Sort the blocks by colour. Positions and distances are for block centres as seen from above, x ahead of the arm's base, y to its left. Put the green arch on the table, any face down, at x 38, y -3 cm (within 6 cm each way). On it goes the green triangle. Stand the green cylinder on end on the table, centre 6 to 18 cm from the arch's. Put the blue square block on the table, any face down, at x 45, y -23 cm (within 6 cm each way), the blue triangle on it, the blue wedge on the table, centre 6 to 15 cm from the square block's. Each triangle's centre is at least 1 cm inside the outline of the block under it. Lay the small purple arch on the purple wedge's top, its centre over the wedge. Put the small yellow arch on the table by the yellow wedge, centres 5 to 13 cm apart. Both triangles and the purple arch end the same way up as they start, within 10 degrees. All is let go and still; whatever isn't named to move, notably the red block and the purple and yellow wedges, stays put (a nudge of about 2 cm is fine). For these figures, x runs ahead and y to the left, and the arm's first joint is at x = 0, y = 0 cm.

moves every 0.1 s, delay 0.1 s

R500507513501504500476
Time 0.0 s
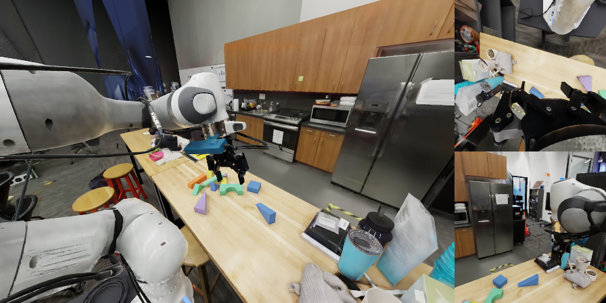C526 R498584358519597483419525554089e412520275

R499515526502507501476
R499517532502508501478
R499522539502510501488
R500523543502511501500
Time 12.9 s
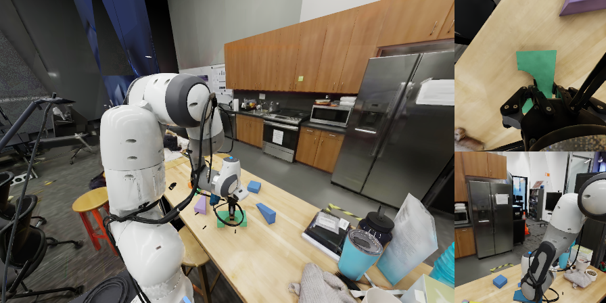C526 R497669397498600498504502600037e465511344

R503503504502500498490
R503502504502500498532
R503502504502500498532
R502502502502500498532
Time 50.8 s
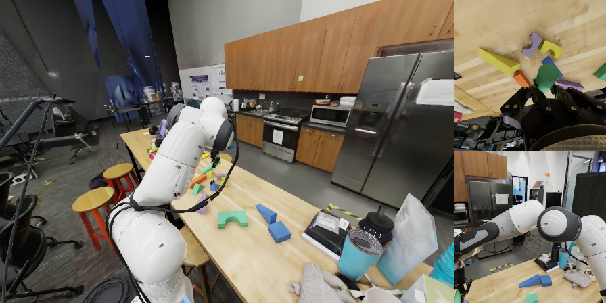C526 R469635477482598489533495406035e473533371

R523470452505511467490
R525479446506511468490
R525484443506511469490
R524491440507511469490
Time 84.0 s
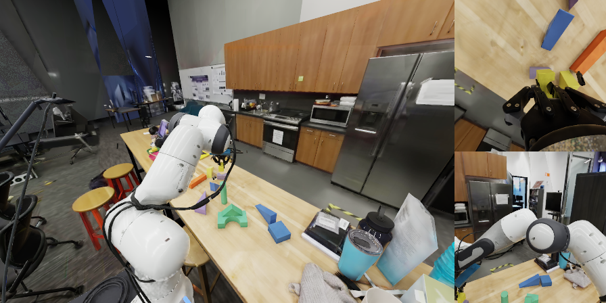C526 R482651497500600500401500517025e471549383

R500534549500511499490
R502540536500509499490
R504540524500507499490
R506537516500505499490
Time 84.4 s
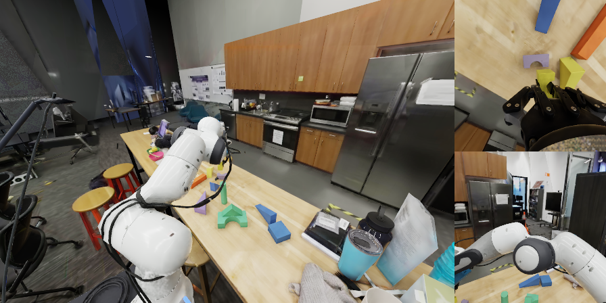C526 R481659505499600499402500522025e469562390

R507530511500504499490
R506524510501504498490
R505521509501503498490
R505519509501503498490
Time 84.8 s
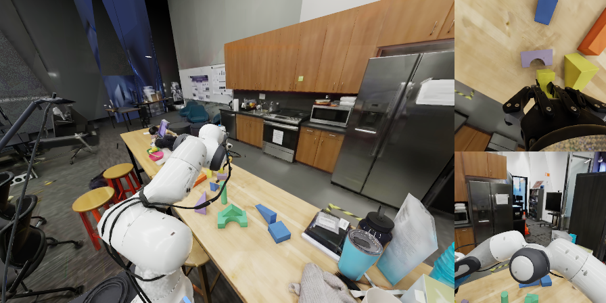C526 R481664506498600499403499523025e468568392

R505519509501502498490
R505519509500502498490
R505518508500502498490
R504515507500502497490
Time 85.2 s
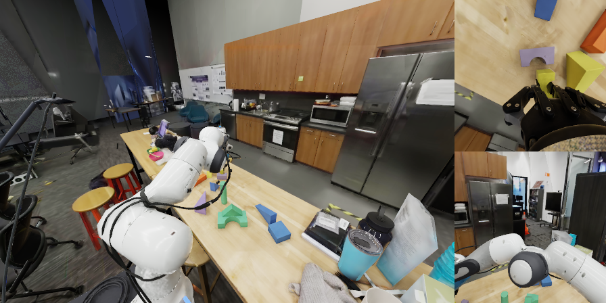C526 R481667507498600499403498524025e468571392

R504513505
R504511503
R504510501
R504509501500501498528
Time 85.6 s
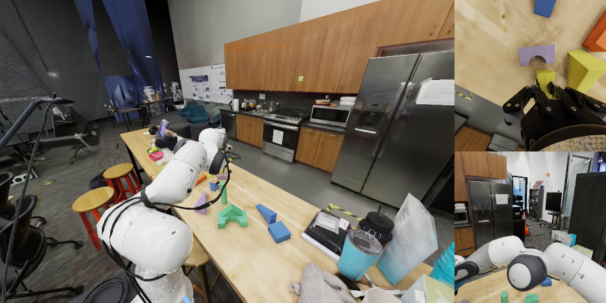C526 R481668508499600499403499524025e467573393

R504509500500501498528
R504509500500501498528
R504509500500501498519
R504509500500501498511
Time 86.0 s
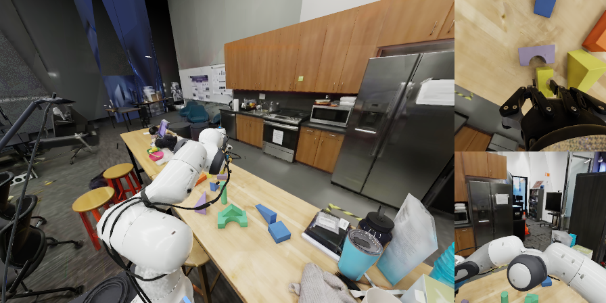C526 R481668508499600499403499524050e467573393

R504509500
R504509500
R502507501
R501505502
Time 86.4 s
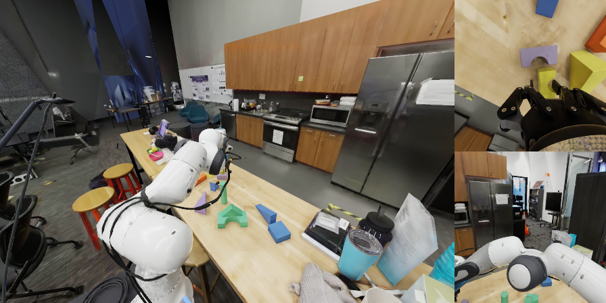C526 R482669507499600498403500524053e467574393

R500502504
R501500504
R501499503
R501499502
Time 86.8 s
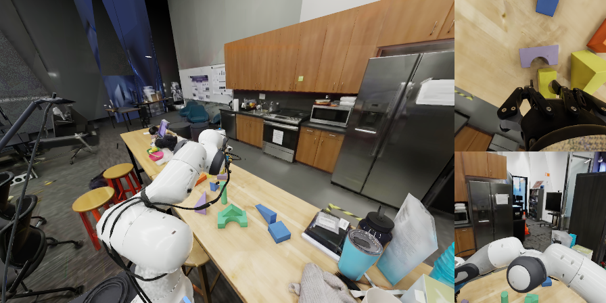C526 R482670507500600499403500524053e467574393

R501499502
hold
hold
hold
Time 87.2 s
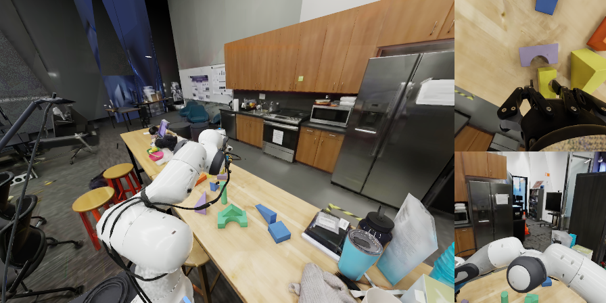C526 R482670508500600500403500525053e467574393

hold
hold
hold
hold
hold
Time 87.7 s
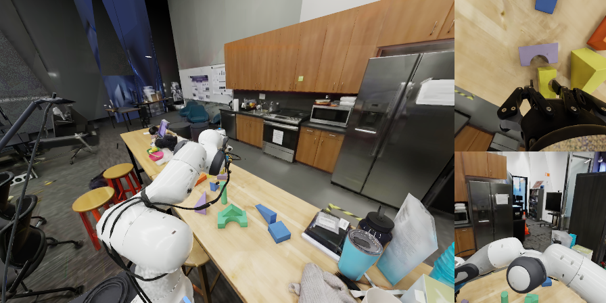C526 R482670508500600500403500525053e467574393

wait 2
R500488496
R499475493
R498461485500499500536
R497449477499498500536
R497454464498498501534
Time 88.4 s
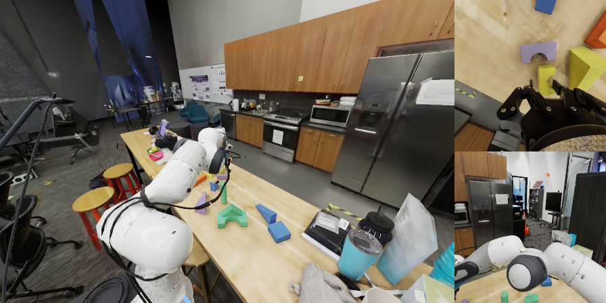C526 R483663509501600501403501524064e467569392

R496464456498498501525
R495477453498498502516
R493486455499498502508
R492491462
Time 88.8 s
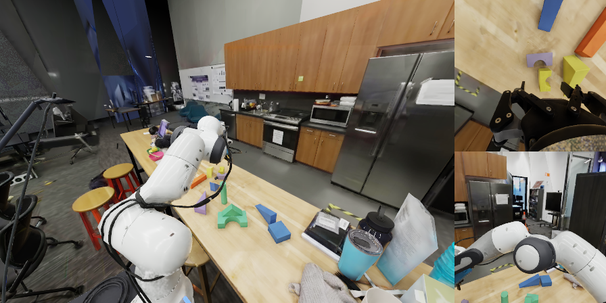C526 R484654502502600500403502522089e469556387

R492495466
R491498470500498502500
R492499473
R492499475
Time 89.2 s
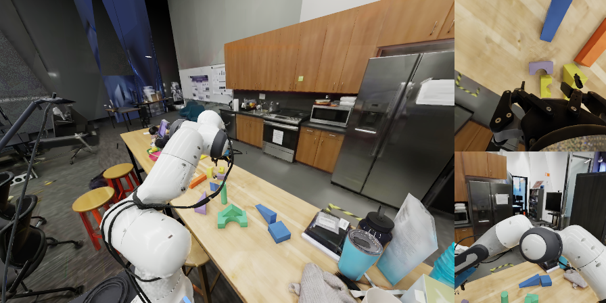C526 R483654496502600500402502521089e471549384

R493498477
R493498478
R494497478500498502500
R494496481
